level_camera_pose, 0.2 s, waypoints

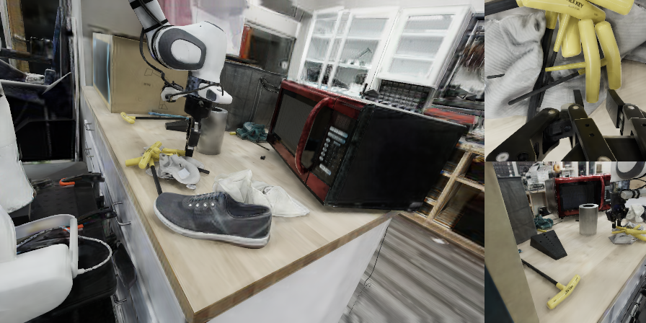R -115 270 676, -9 100 -3, -25 0 97, 30. Camera 313, 7 38 92, 98 -19 0
R471568419491600497475500597030

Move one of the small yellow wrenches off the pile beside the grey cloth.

R470568419492600499474499597030
